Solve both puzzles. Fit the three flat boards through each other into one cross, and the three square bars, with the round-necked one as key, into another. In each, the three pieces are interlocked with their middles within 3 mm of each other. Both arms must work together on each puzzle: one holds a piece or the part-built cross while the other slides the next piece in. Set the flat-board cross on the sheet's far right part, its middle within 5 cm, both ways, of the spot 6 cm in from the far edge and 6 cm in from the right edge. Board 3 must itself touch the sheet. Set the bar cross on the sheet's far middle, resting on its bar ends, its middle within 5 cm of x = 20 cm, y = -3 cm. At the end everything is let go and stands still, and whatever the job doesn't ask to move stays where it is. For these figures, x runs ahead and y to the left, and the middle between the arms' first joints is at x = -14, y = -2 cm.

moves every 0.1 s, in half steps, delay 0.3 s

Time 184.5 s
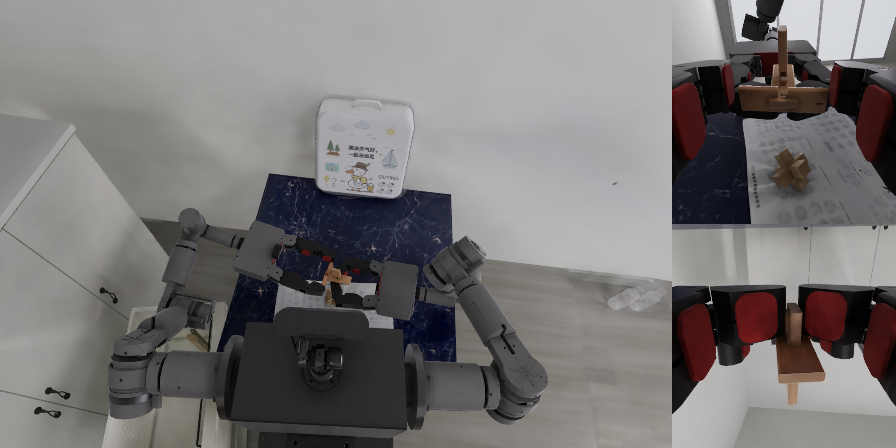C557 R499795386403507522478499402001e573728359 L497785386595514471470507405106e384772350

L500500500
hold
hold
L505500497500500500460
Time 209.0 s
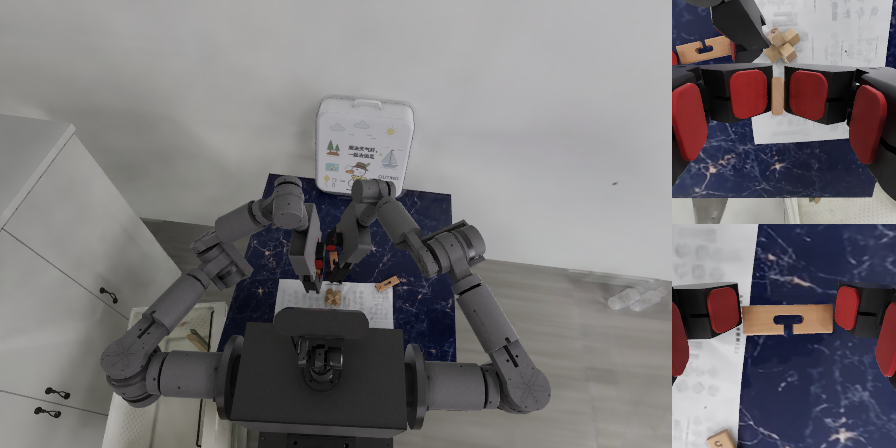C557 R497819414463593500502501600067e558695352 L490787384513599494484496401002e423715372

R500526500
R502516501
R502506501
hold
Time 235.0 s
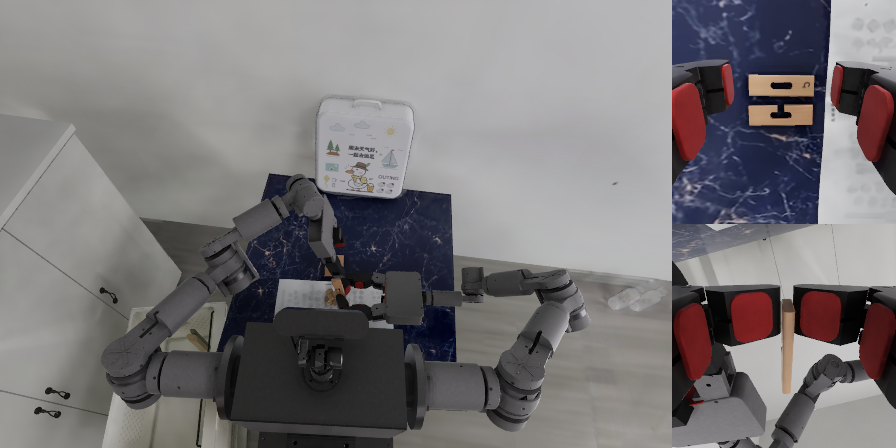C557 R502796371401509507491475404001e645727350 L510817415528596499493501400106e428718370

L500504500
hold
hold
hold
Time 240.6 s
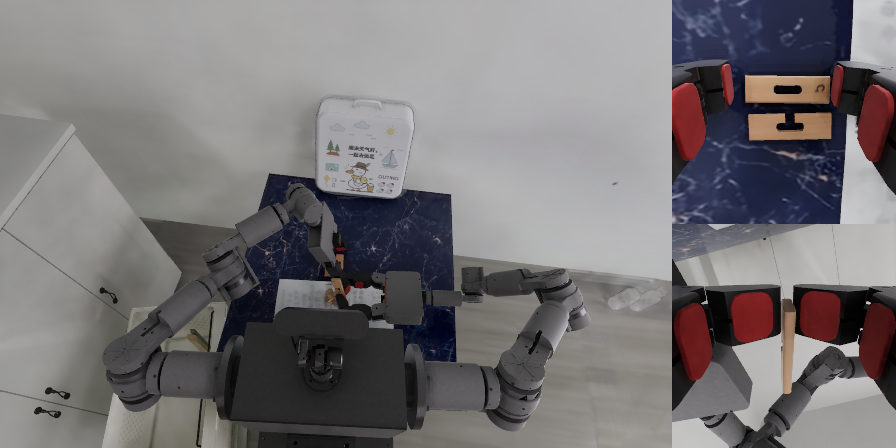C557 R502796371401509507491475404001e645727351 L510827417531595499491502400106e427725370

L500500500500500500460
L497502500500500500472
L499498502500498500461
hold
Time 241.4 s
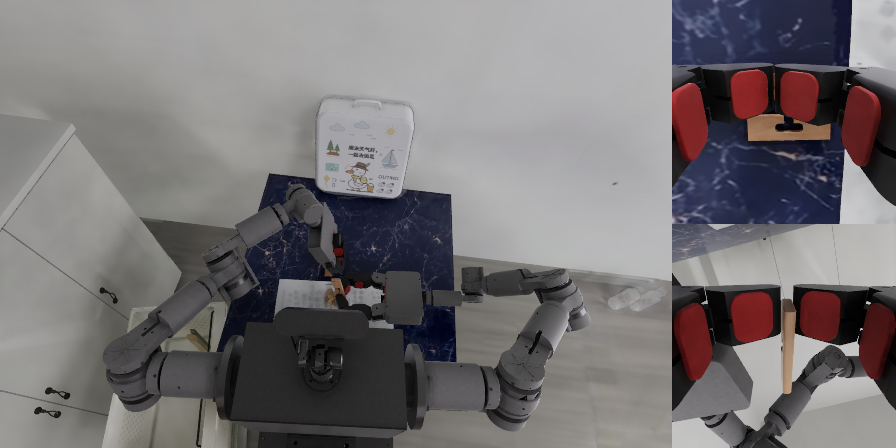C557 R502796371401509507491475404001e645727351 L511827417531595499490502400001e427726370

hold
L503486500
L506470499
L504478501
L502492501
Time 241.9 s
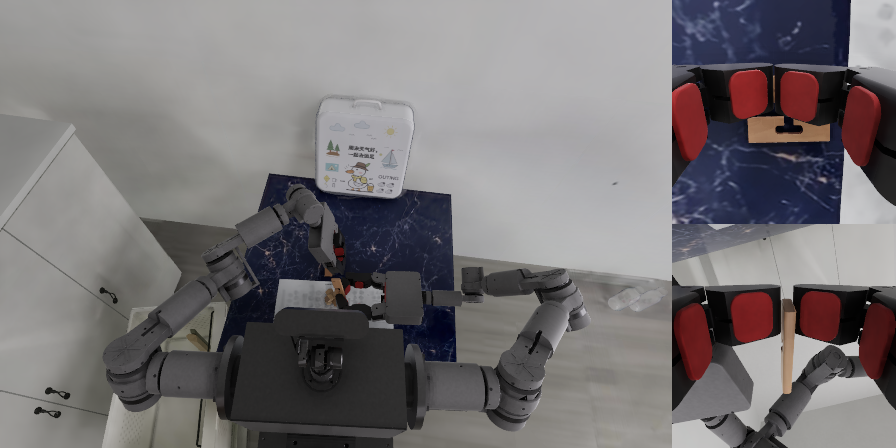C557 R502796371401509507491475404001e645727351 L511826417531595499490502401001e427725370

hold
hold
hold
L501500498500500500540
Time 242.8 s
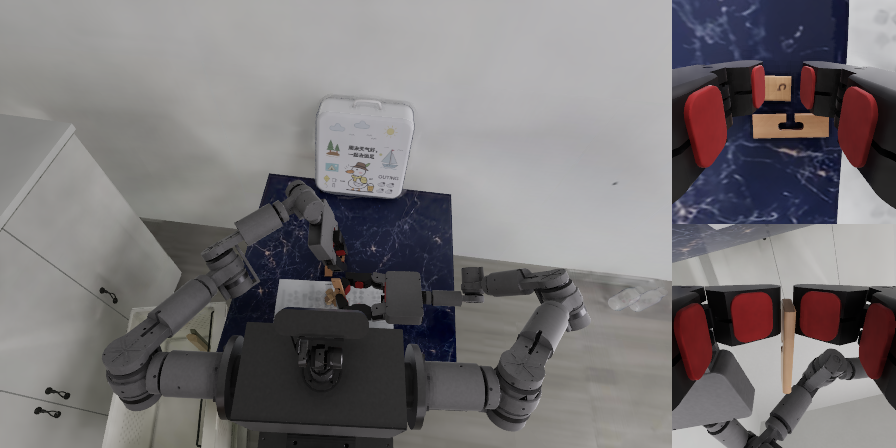C557 R502796371401509507491475404001e645727351 L511823418531595499491502400030e428723370

L500500500500500500539
L500500500500500500513
hold
hold
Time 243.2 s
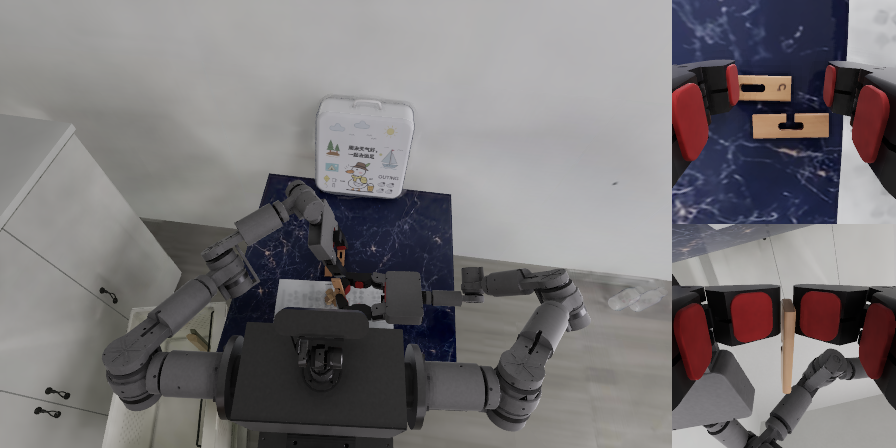C557 R502796371401509507491475404001e645727351 L511823418531595499491502400106e428723370

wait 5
L497496510500500497500
L493492521499500494500
L498496537499500486500
L502502548498502477500
L506508536498502480500
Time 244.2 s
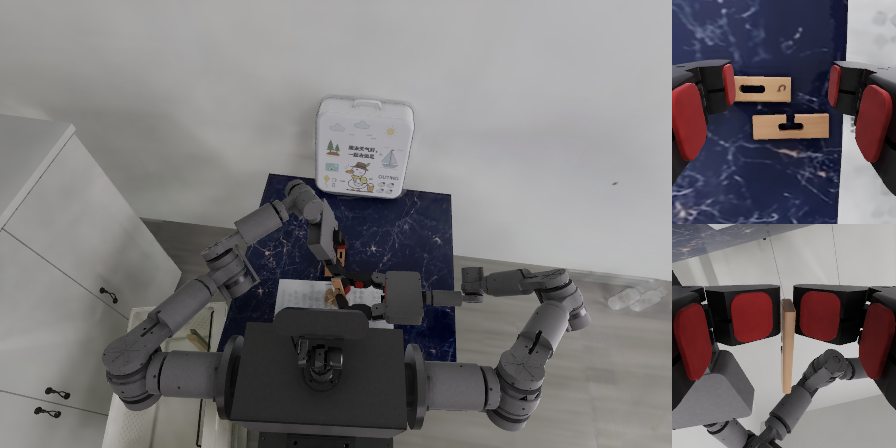C557 R502796371401509507491475404001e645727351 L512822419535594498490502401106e427722370

L509512520497502487505
L509514505498502493500e515486494
L508512499
L507506498
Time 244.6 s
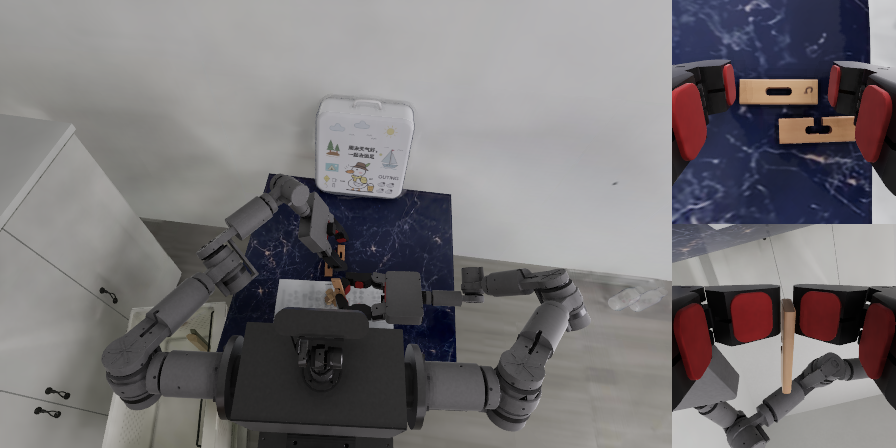C557 R502796371401509507491475404001e645727351 L511824426544590497489502401106e425721371

hold
hold
hold
hold
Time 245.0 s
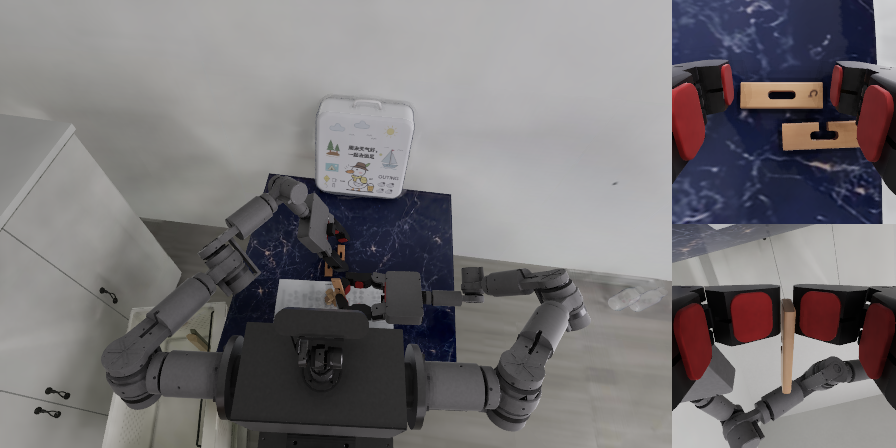C557 R502796371401509507491475404001e645727351 L512825426546589497489502401106e426720370

L500506500
L500510500
L500508500
hold
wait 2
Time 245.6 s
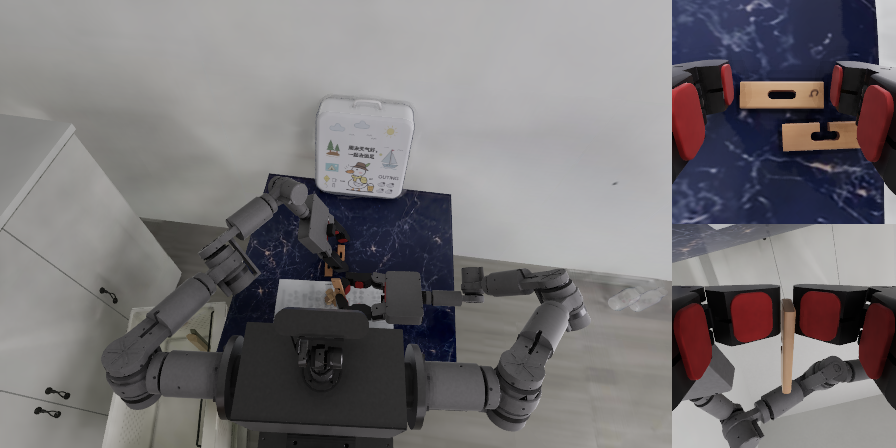C557 R502796371401509507491475404001e645727351 L512826426546589497489502401106e427720370

hold
L500500500500500500460
L500500500500500500460
L500500500500500500460
L502500501500500500460
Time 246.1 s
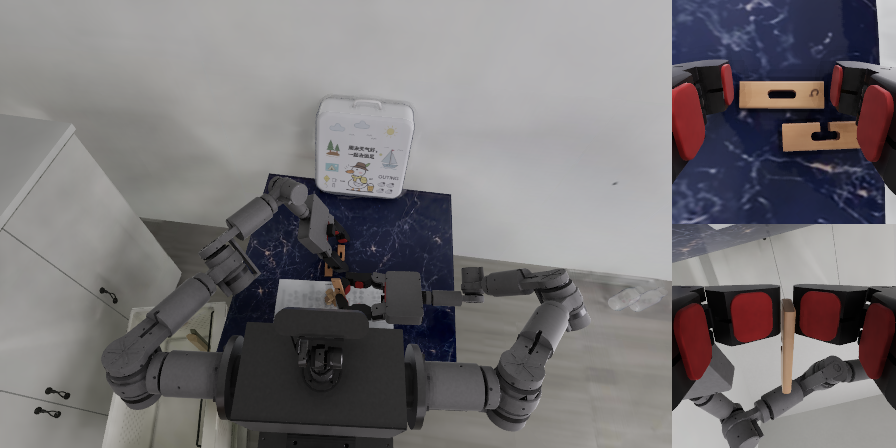C557 R502796371401509507491475404001e645727351 L512827426546589497489502401082e427720370

L500500500500500500460
L500500500500500500460
L500500500500500500460
hold
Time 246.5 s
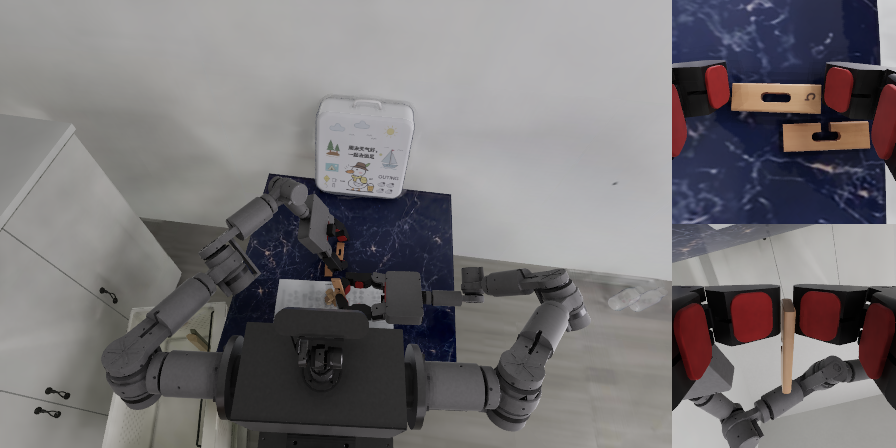C557 R502796371401509507491475404001e645727351 L513827426546589497489502401070e426721370

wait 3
L496496499
L493490496
L491478492
L481472492
L469462485496490502490
L465450479492480501490
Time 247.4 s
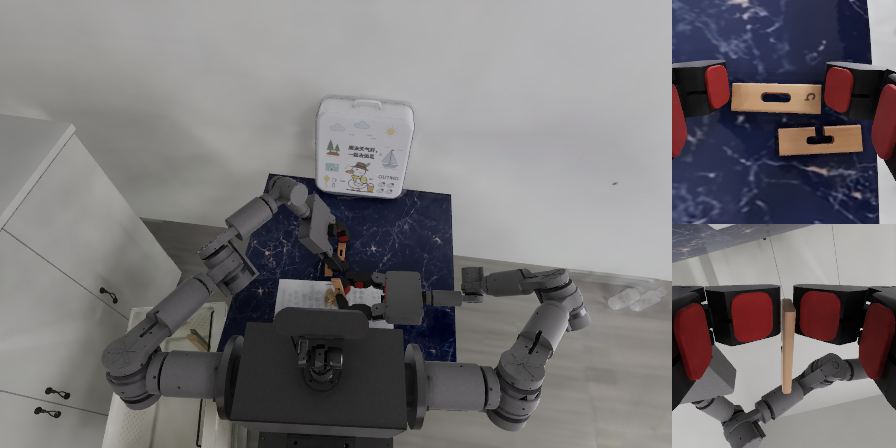C557 R502796371401509507491475404001e645727351 L513823425547588497488502401070e422723371

L457442470484462500490
L452434463479446501490
R497500503 L448428460473432498490
R494502508 L451422459471424497490e445534494
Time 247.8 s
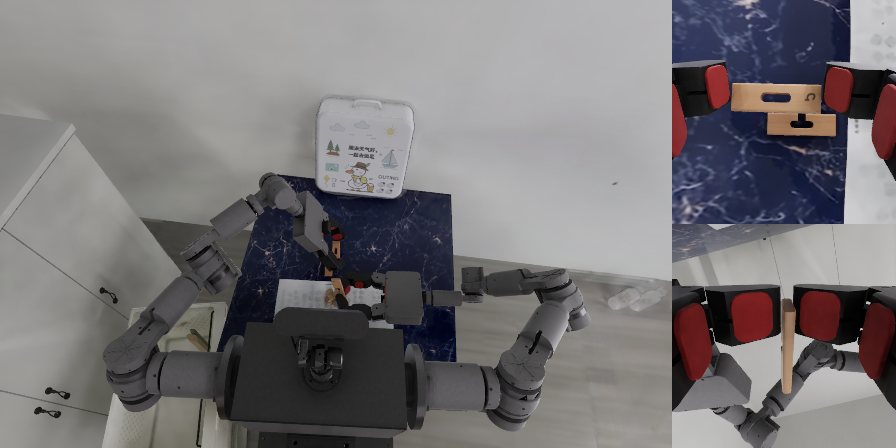C557 R502796371401509507491475404001e645727351 L507813421547588499504496400070e408729374

R480504518499502502500 L449422458470420496490e462532492
R470506524499504502500 L452418458469420493490
R459508531497506503500 L450420456468422492490
R453512539497506503500 L452422455468424492490
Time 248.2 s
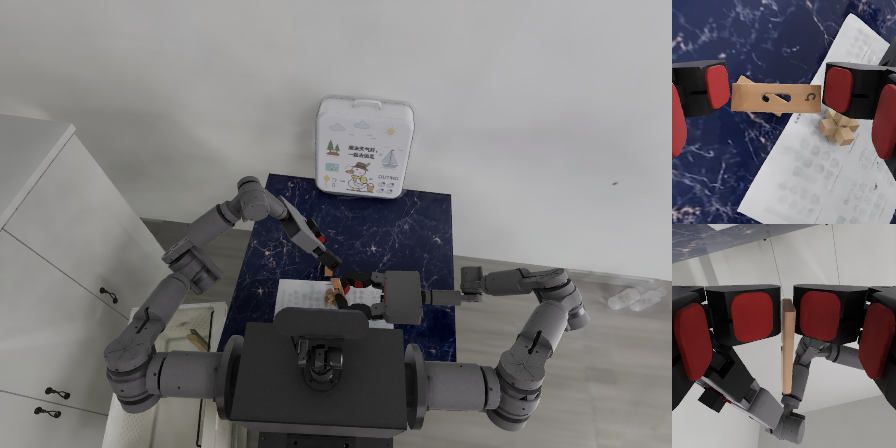C557 R500796373401509507491475404001e643728352 L497796411548588505554475419070e396734374

R448512540499506504500 L458428457471430491490
R450510542499504504500 L461434463474436491490e510496500
R454510537497504503500 L470454473482454493490e516502500
R456508534497504503500 L481470482488470495490
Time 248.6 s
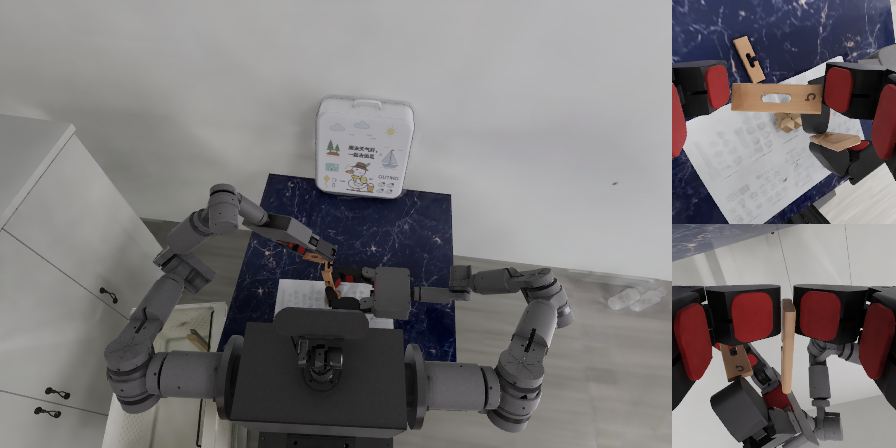C557 R491798381401507512487474404001e637734354 L487780402549587512584457468070e391735374

R468506523 L492484491494486498490
R479504516499502502500 L498494499
R491502508
Re488498505 Le511506499
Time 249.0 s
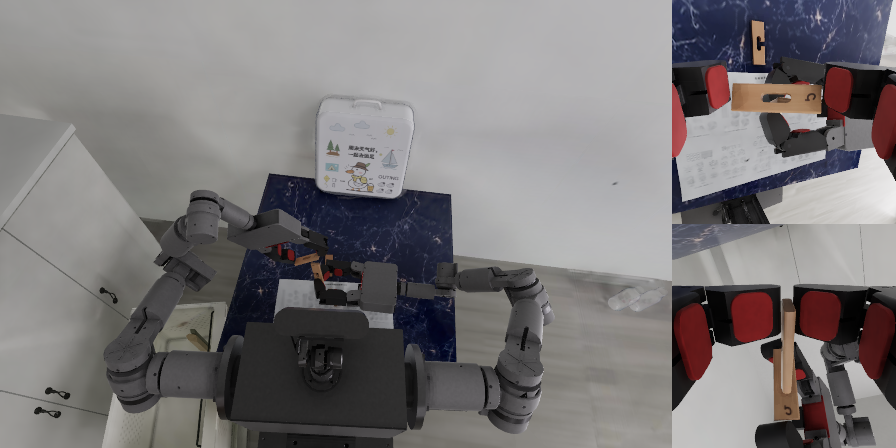C557 R483800388401505514485473405001e630739357 L482773398548586516588452494070e392734374

Re491496505 Le511506499
hold
hold
hold
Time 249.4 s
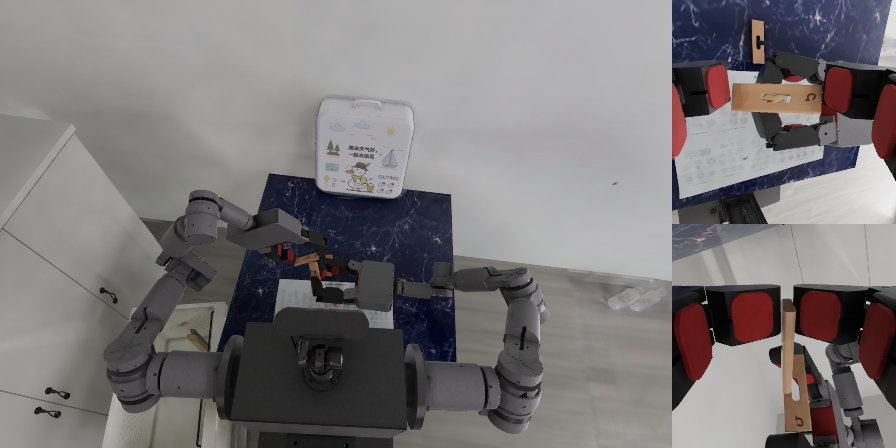C557 R482800389401505515484472405001e628739357 L482773398548586515588452494070e393734374

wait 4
L499504504
L498510512
L500514513497502497490
L503514513497504497490
L502512507e508514496
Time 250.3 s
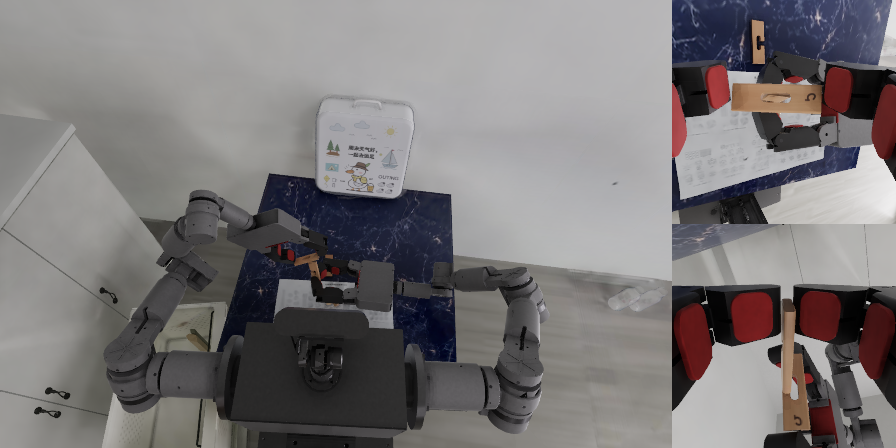C557 R482800389401505515484472405001e627739358 L482774398548586515588452493070e393735373

L503510500e514514496
L501506498
hold
hold
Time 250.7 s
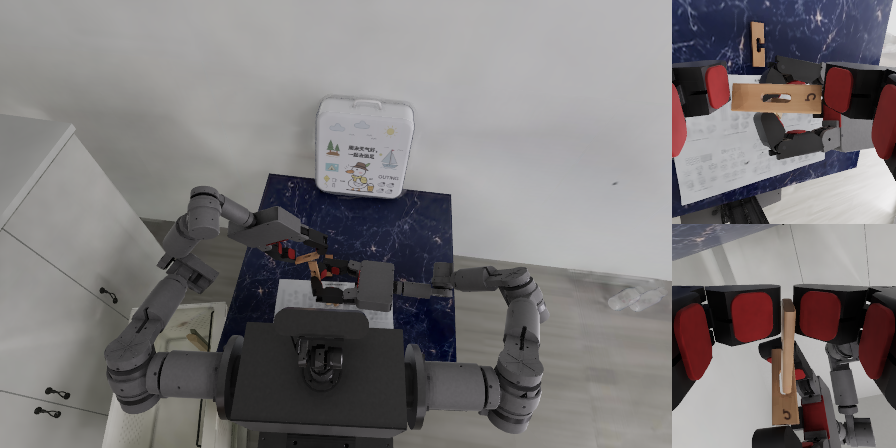C557 R482800389401505515484472405001e627739358 L482777400549586514587451493070e393737373

hold
L501498498501506498490
L503496500502512494490
L503498500501508496490
hold
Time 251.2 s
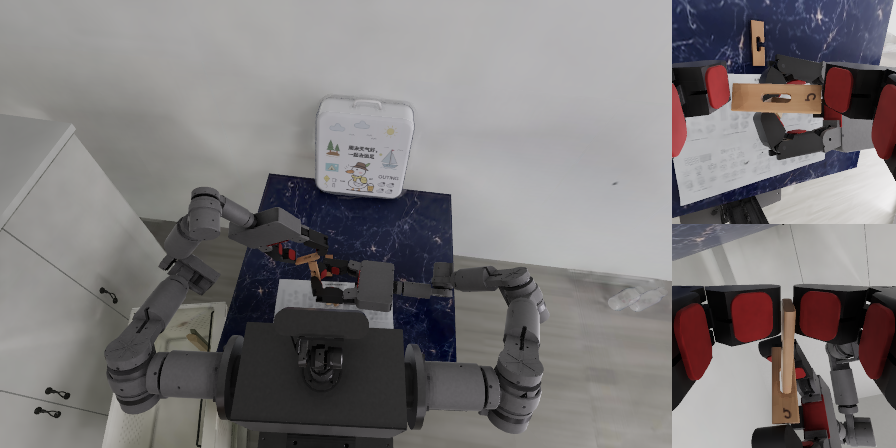C557 R482800389401505515484472405001e627739358 L483776400550586513587451491070e393738372

hold
hold
hold
L501500498
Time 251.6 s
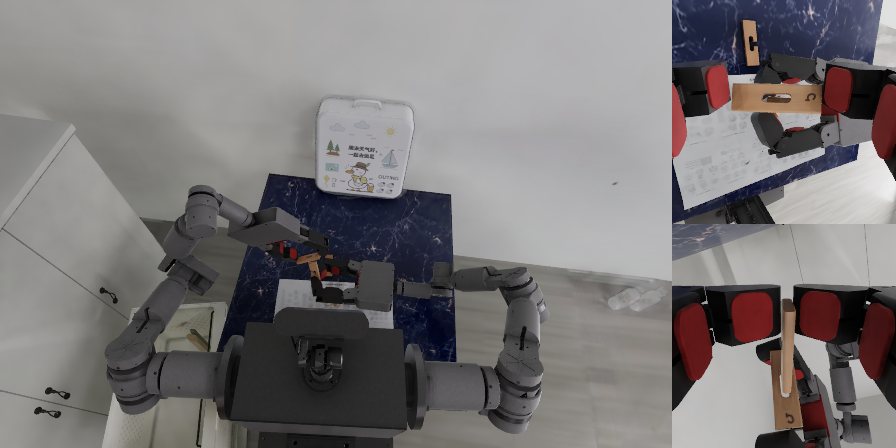C557 R482800389401505515484472405001e627739358 L484776400552584512585449488070e393739372

L503504497
L501508496498500499490
L508506494
L514500493
L512498495
L508502496e510510498
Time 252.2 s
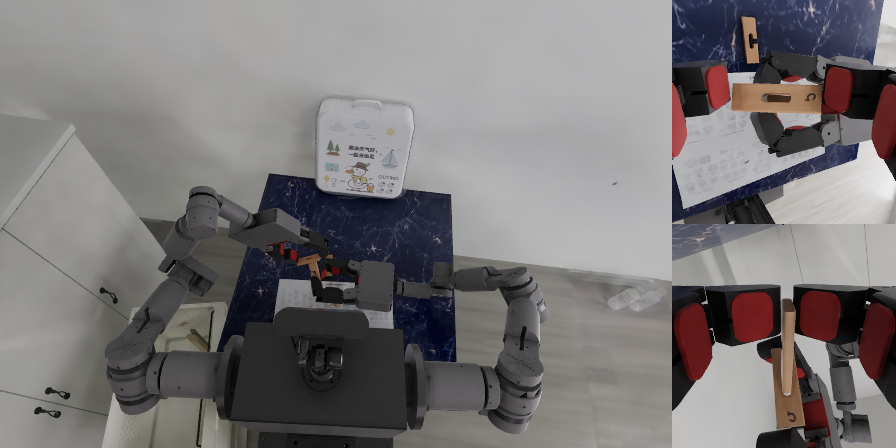C557 R482800389401505515484472405001e627739358 L484777399553584511585448488070e393740372

L504502498e508510496
hold
hold
hold
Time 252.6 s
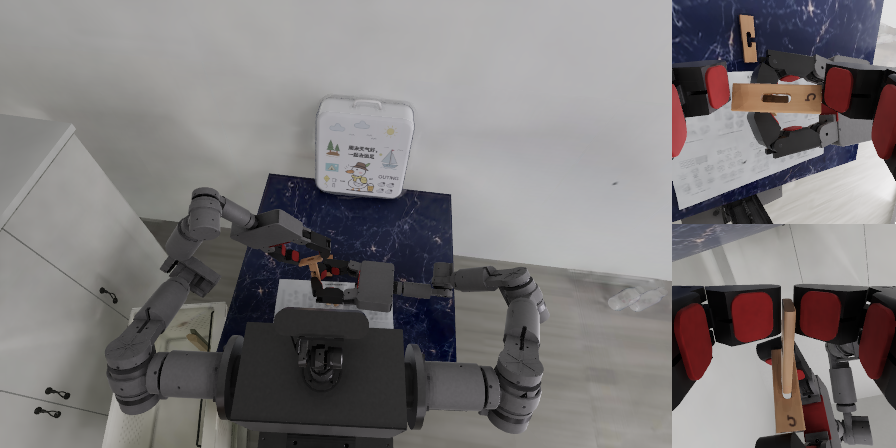C557 R482801389401505515485472405001e627739358 L485778399552584511585449488070e394740372

L500498500502502504490
L500498500504502508490
L503500500504504514490
L503502500505506519490
L504500498506506521490
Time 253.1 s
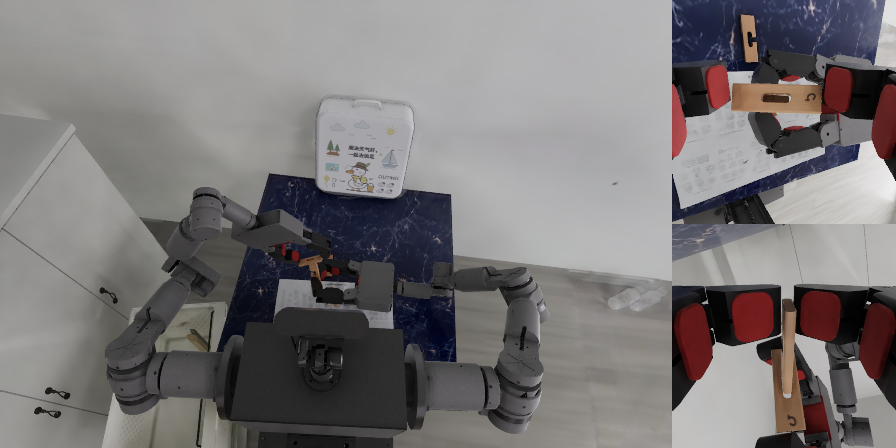C557 R482800389401505515485472405001e627739358 L486777398551585512586451487070e396738372

L504500498506506521490
L503502500506506521490
L504502498506506521490
L504502498506506521490
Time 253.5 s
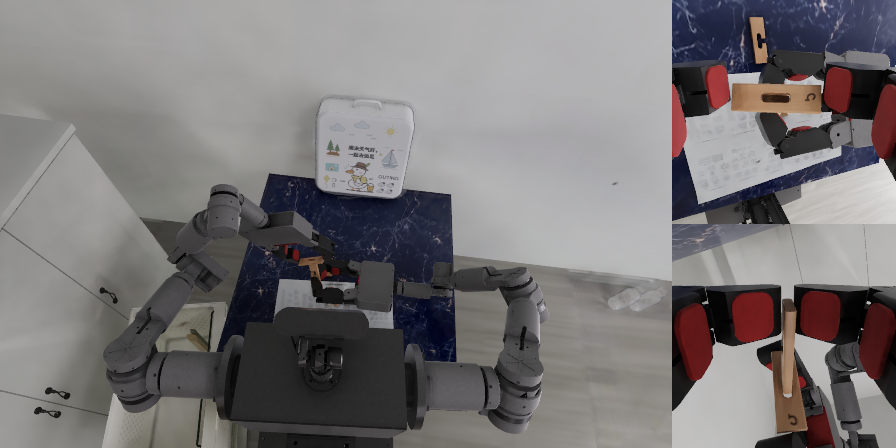C557 R482800389401505515485472405001e627739358 L486778398539591513591464482070e404730374

L504500498508506522490
L503500500507504516490
L503500500504504511490
L500500500502502507490
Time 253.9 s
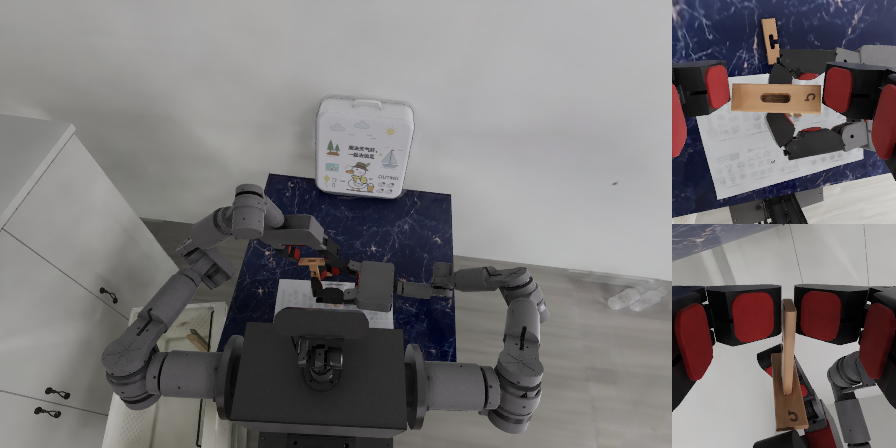C557 R482800389401505515485472405001e627739358 L487778398525596516595479477070e412722374

hold
hold
hold
hold
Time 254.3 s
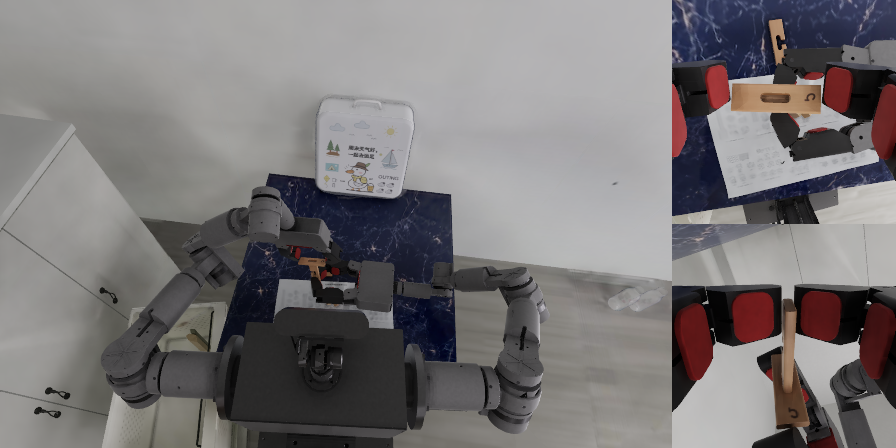C557 R482800389401505515485472405001e627739358 L487779398521596517596484475070e416718374

L501502498
L505506494500504500490
L504512493
L499518494502502501490
L498522496
L498526496
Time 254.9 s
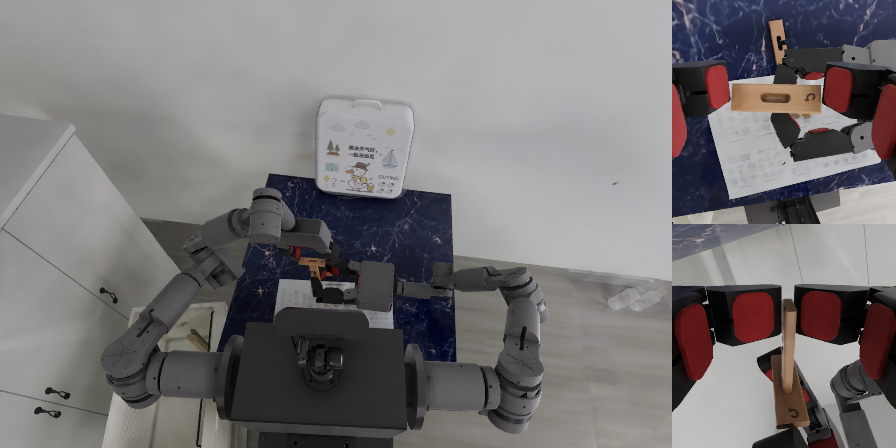C557 R482801389401505515485472405001e627739358 L488780397520596517595484474070e417720374

L499526494
L501526493
L502524494e509526495
L502520494e509524495
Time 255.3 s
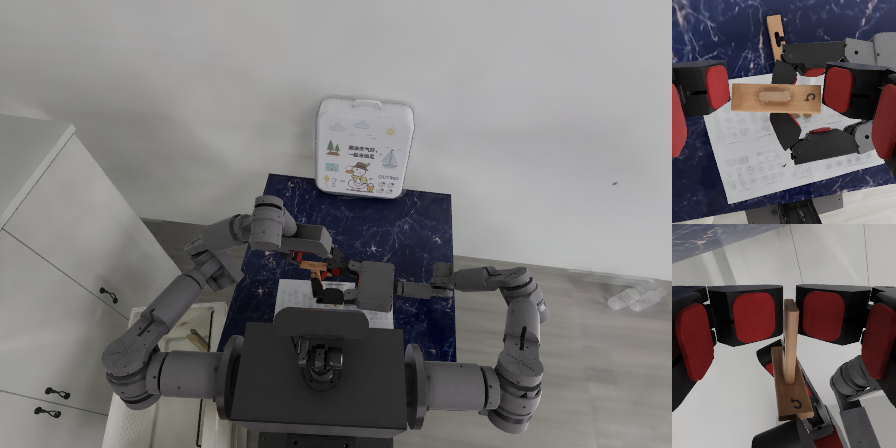C557 R482801389401505515484472405001e627739358 L489784396521596518595485474070e417723373

L499518494
L502516494
L501512496
L500508497
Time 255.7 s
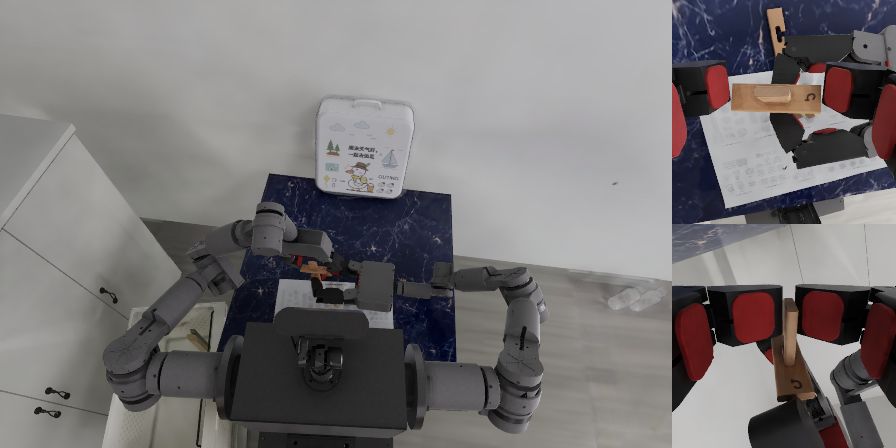C557 R482801389401505515484472405001e627739358 L489788395520596518595485474070e417727373

L500504500
L500502500
hold
hold
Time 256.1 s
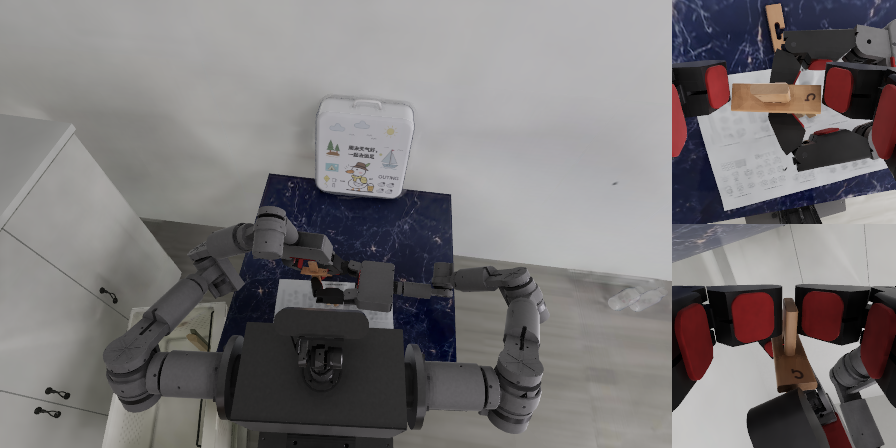C557 R482801389401505515484472405001e627739358 L489790394520596518595485474070e417729373

L498502499500498503490
L500502497
L504506495
L505508494
L504506495
hold
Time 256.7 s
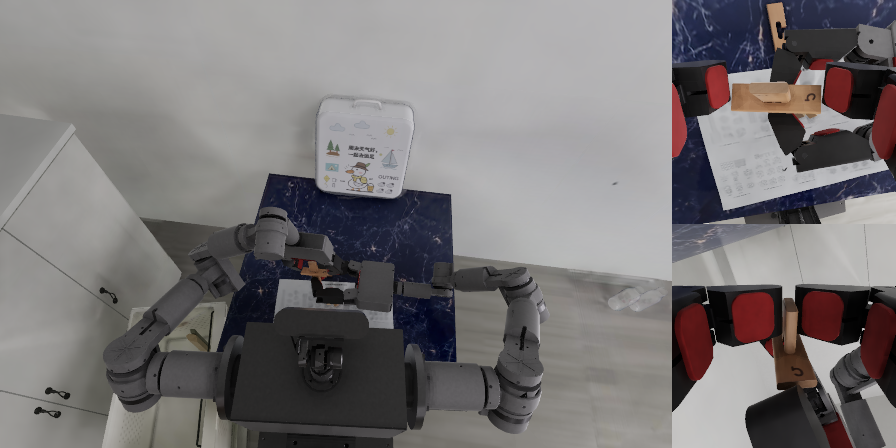C557 R482801389401505515484472405001e627739358 L489791394519596518596486475070e417729372

hold
hold
L492492501500500500540
L485484503500500500540
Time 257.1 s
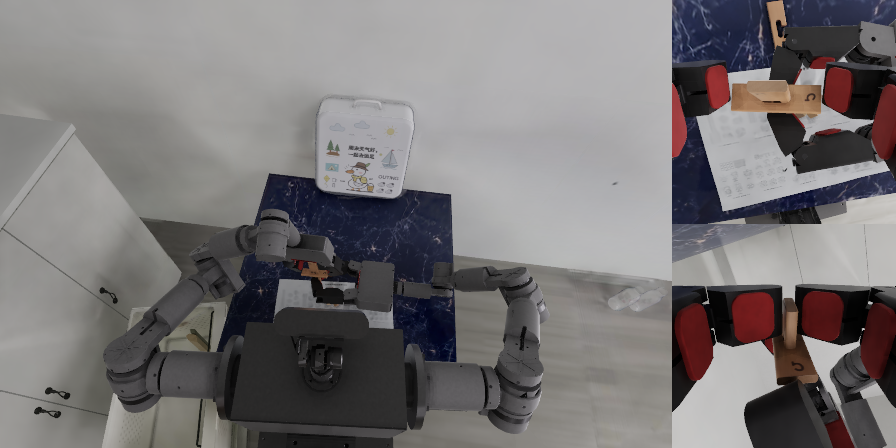C557 R482801389401505515484472405001e627739358 L489792394519597518596486475070e418729372

L486486501500500500540
L490490502502500501508
L496496502500498500523
hold
L499484494
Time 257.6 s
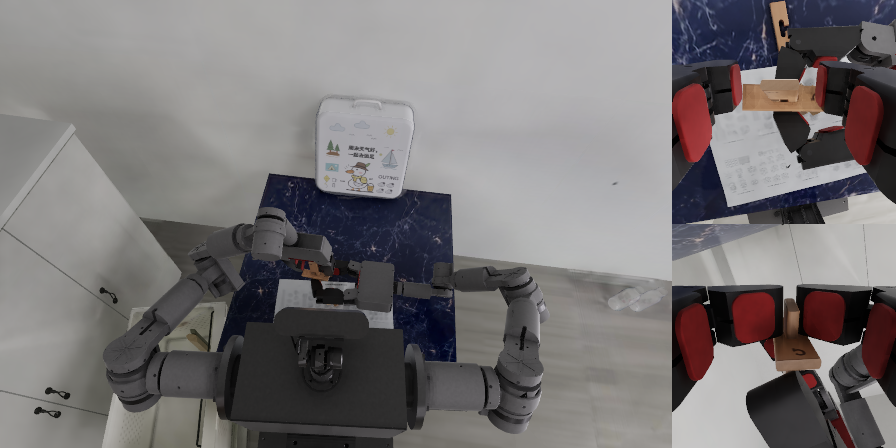C557 R482801389401505515485472405001e627739358 L487789393519596518596486474106e417728373

L500470490500502500500
L495460491
L492456491
L493474496
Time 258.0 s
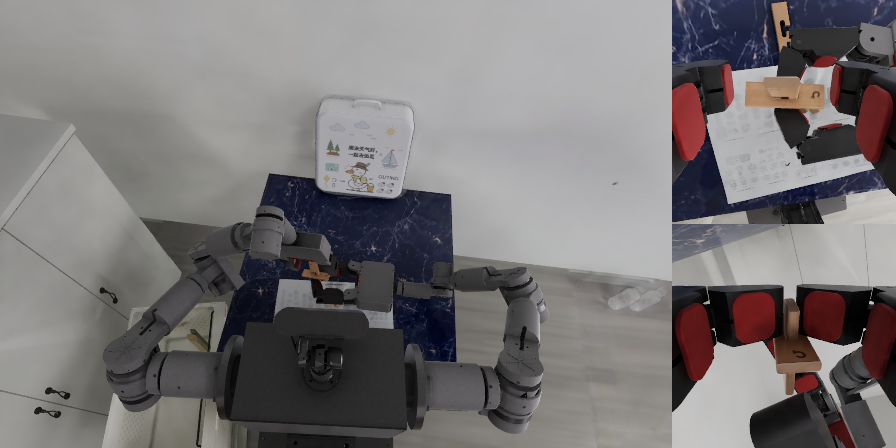C557 R482801389401505515485472405001e627739358 L487786393519597518596486474106e417726373

L498492499e492486504
Le493492502
hold
hold
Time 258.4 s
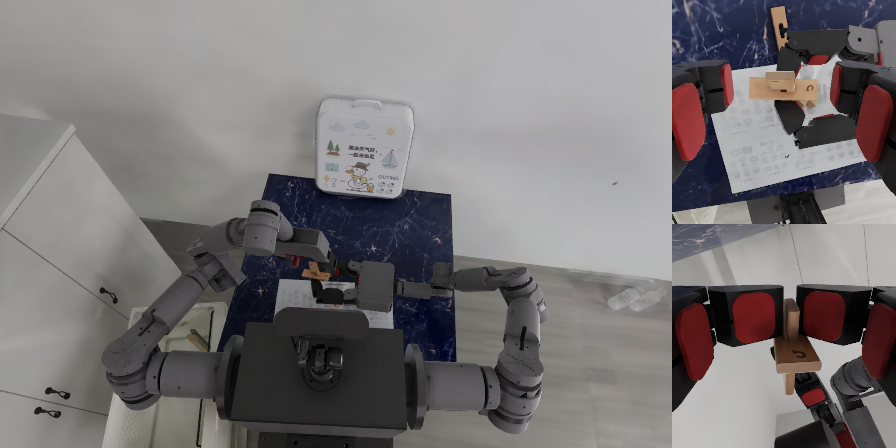C557 R482801389401505515485472405001e627739358 L487780391520596518595485473106e418722373

hold
hold
hold
hold
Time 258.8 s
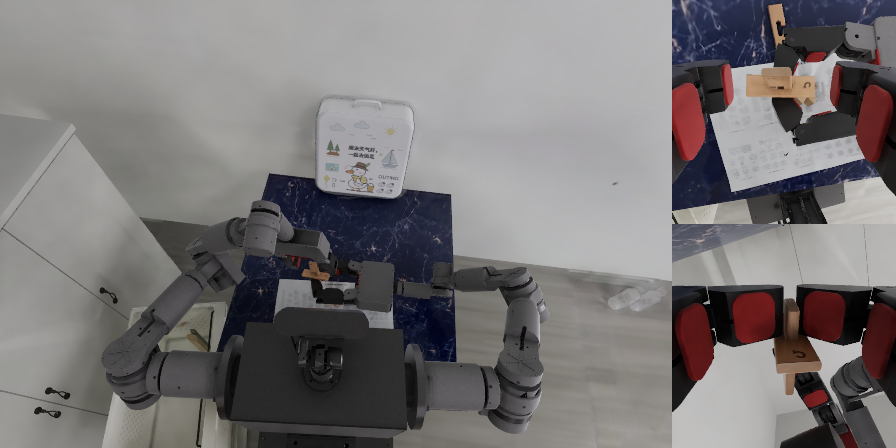C557 R482801389401505515485472405001e628738358 L486780391520596518595486473106e418721373

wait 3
R502498488501498498500
R505496478501496496500
R509488461499492492500 L497488497
R512484451499488489500 L495476496
R522480448502486491500 L492470504500506500500
R531478450505488494500 L490472512500512497500e475470508
R545486462507490498500 L503512537501536496500e455506510
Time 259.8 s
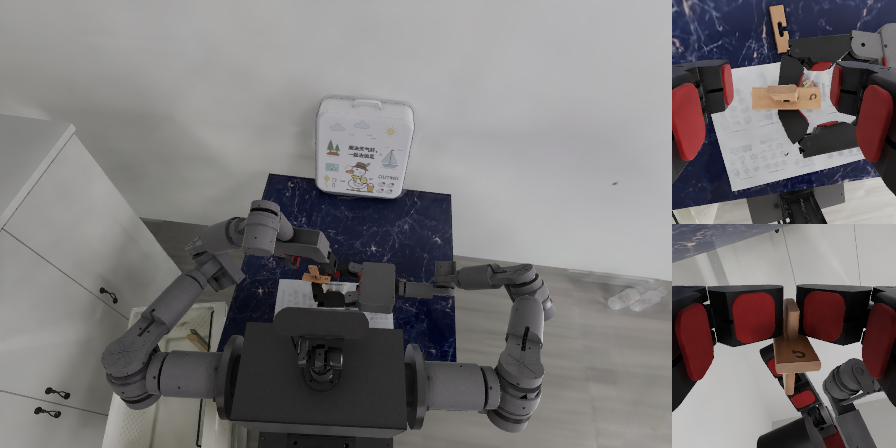C557 R483798381401510509489473405001e631733358 L485778391519596518595486474106e417720374

R554492472509492502500 L516552560502556494500
R558494480509492508500 L522582568504570495500
R558494486510494510500 L528592567507578495500
R546496491506496508500 L538596557513584497500
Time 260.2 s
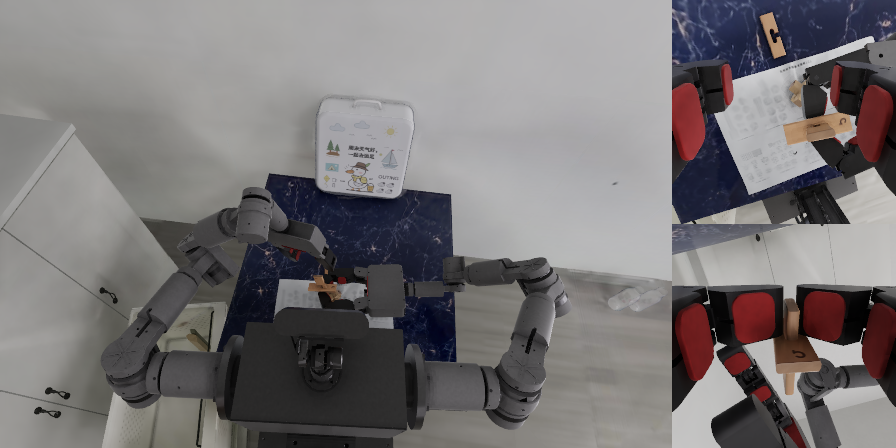C557 R491794373401511502496477403001e636726357 L487780397526596513585484450106e412720375

R534498494505498507500e497508500 L546594548517588498500
R515500497e491502505 L545590540518588500500
L546586535520584501500
L535578521514560501500
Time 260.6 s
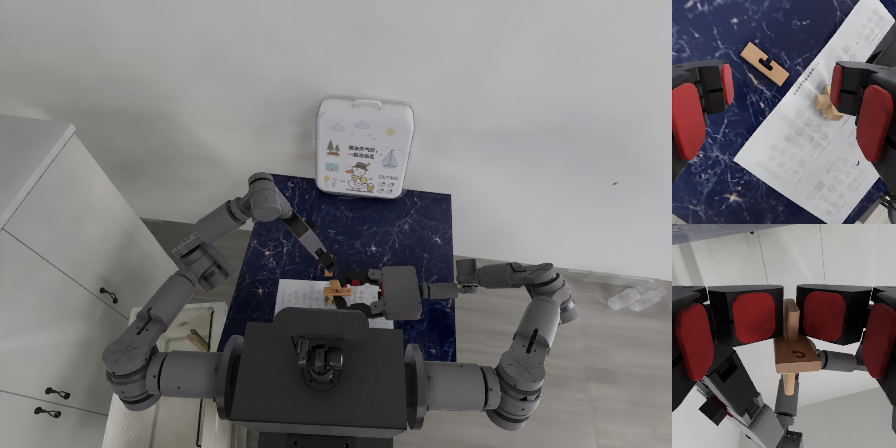C557 R502794371400505499500482402001e638728355 L495802412532595502532491406106e410726374

L522570508509538502500
L507550504503516503500
L502532501
L499514502e505516497
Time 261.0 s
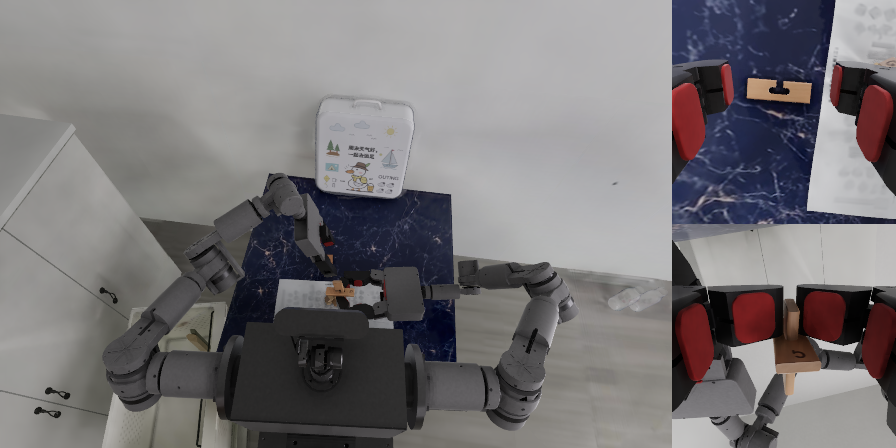C557 R502794371400505499500482402001e638728355 L501817415531595498494499400106e416727373

L500504500e505512497
hold
hold
hold
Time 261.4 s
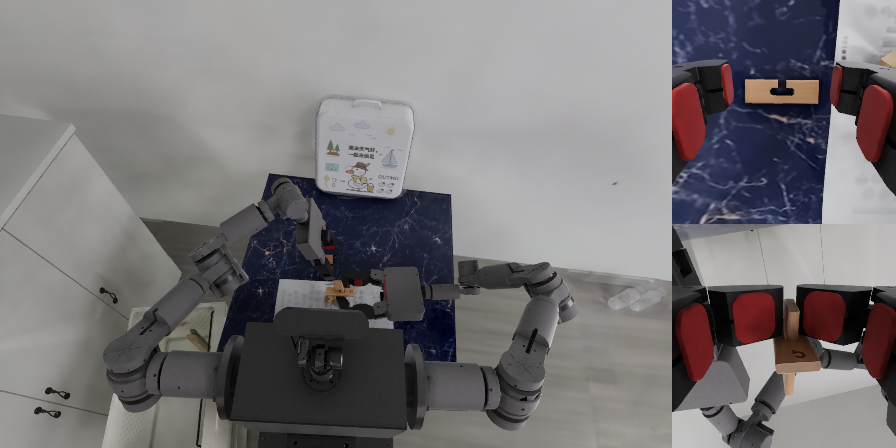C557 R502794371400505499500482402001e638728355 L500820416530595498494500400106e418729372

hold
L503514500503500500500
L504530501
L506528502
L505520509
L506508518501502498500
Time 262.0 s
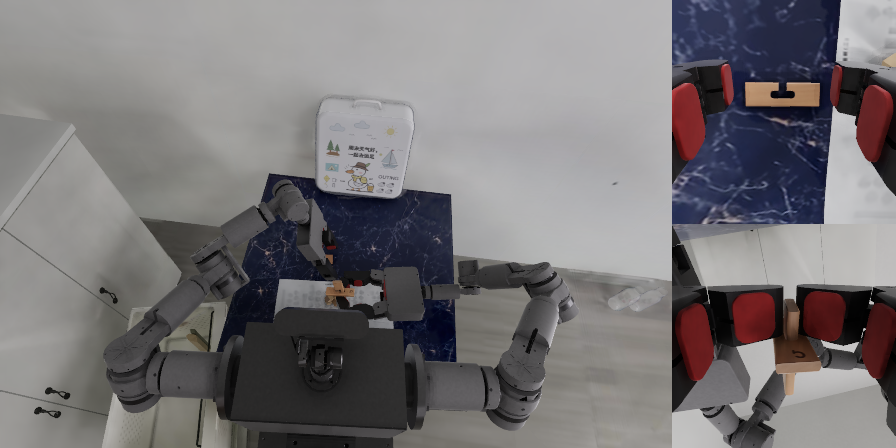C557 R502794371400505499500482402001e638728355 L502824415531595499494501400106e418731372

L505500525
L502498520
L502498510
L497502495
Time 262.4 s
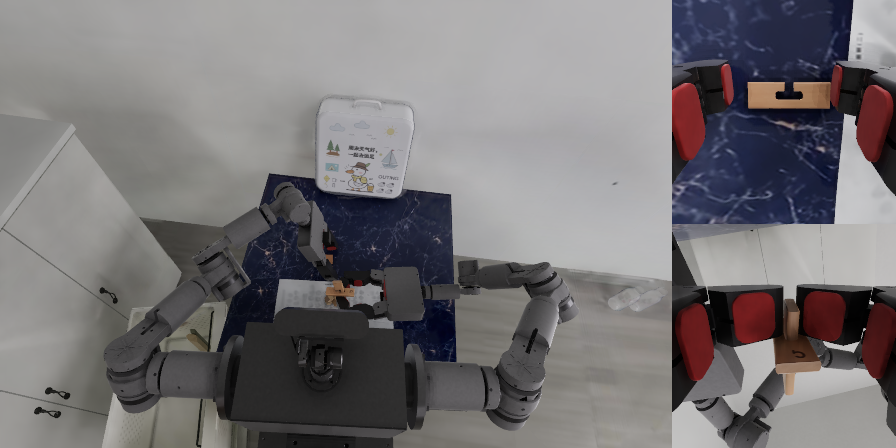C557 R502794371400505499500482402001e638728355 L502826419530595499493501400106e419731371

L491506485499498502500
L493506489
L494502498
hold
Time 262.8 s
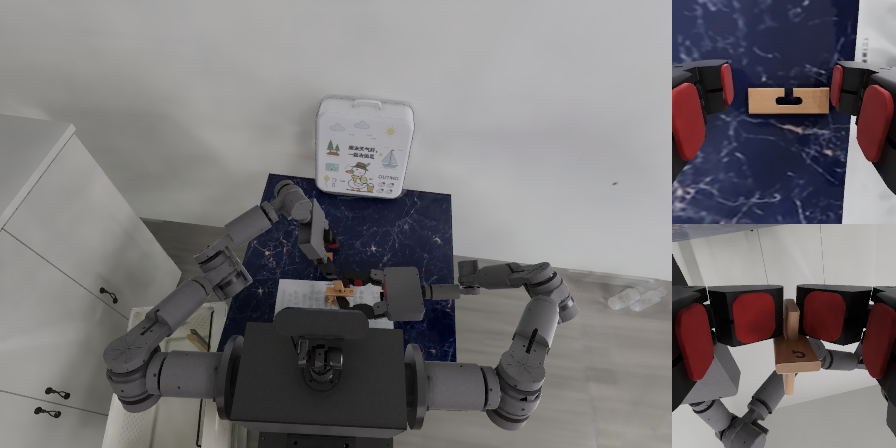C557 R502794371400505499500482402001e638728355 L503825418531595499493501400106e420730371

hold
hold
L496506502
L493510502
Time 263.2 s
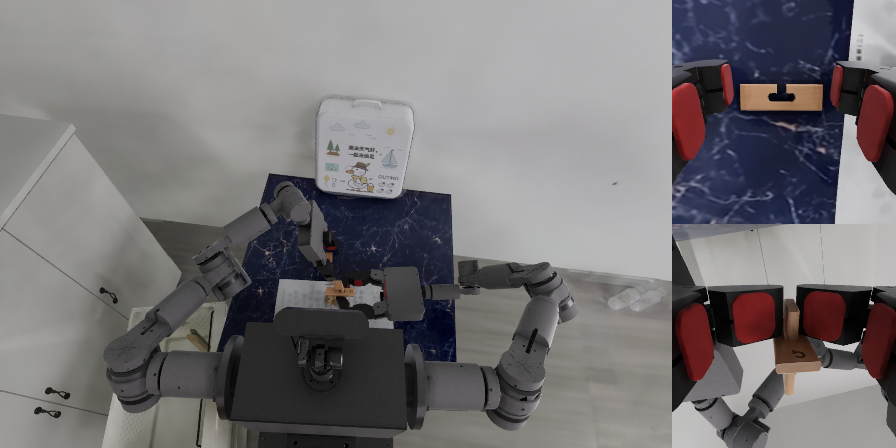C557 R502794371400505499500482402001e638728355 L502826418531595499493501400106e419731371

L496508499
hold
hold
hold
hold
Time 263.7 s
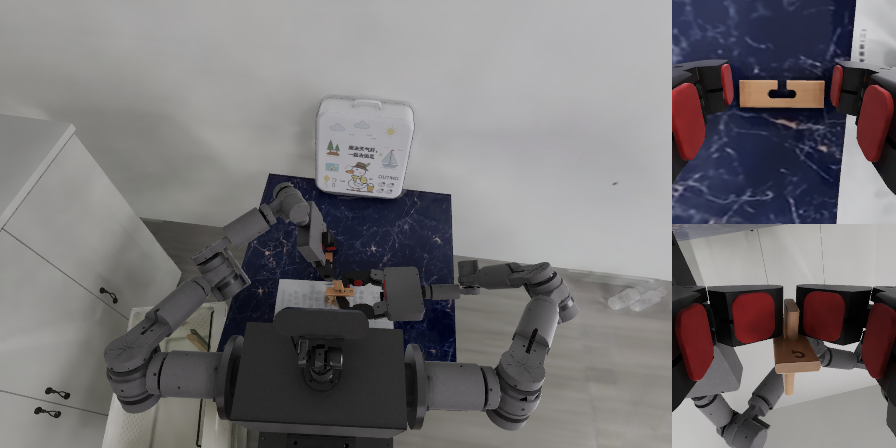C557 R502794371400505499500482402001e638728355 L501827418531595499493501400106e419732371

L499502502
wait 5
L500500500500500500460
L500502500500500500460
L500500500500500500460
L500500500500500500460
L500500500500500500460
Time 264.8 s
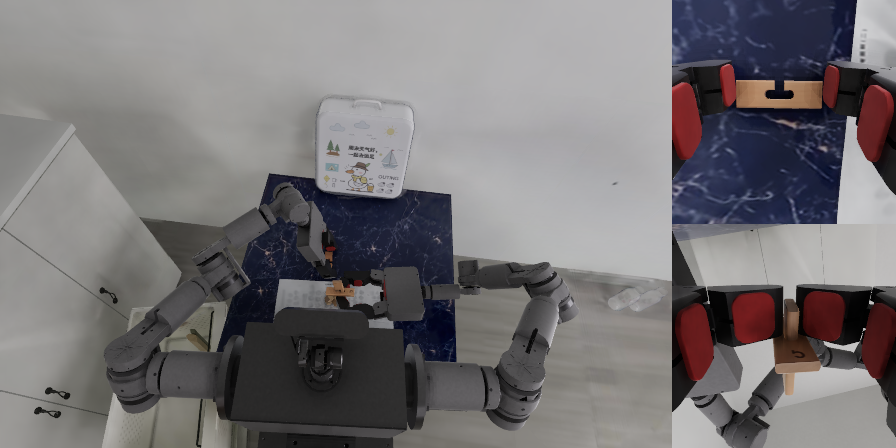C557 R502794371400505499500482402001e638728355 L501827418531595499494501400074e419732371

L500500500500500500460
L500500500500500500460
hold
hold
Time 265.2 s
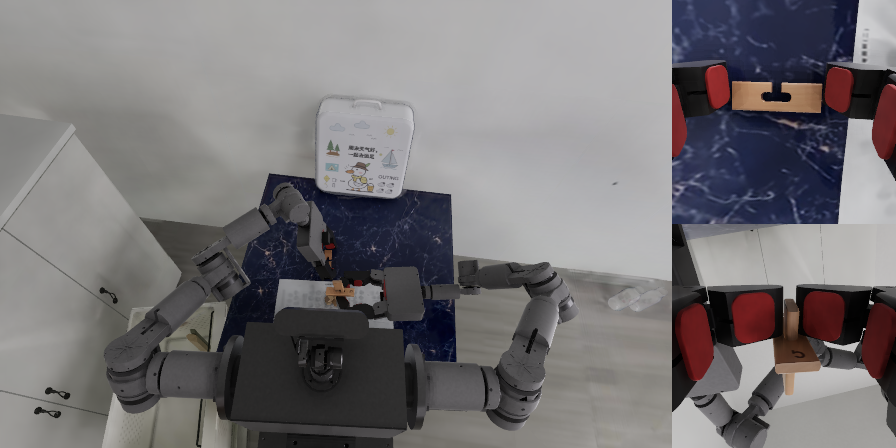C557 R502794371400505499500482402001e638728355 L501827418530595499494501400070e418732372

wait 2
L500490500
L500480500
L494470498
L487462494
L477452487499500494490
L471446481497500487490
L464442478496498476490
